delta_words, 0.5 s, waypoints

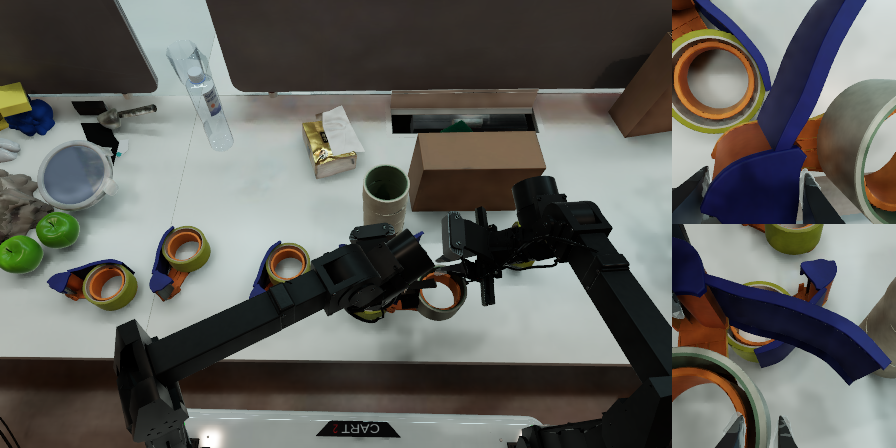R 168 688 295, -71 70 7, 10 0 100, 16. L 66 693 247, 23 93 29, 97 -24 -1, 41. Camera 852, -2 88 48, 100 3 0

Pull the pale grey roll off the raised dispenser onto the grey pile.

R left 1 down 6 away 1 tipaway 0 close 16 L right 0 close 41
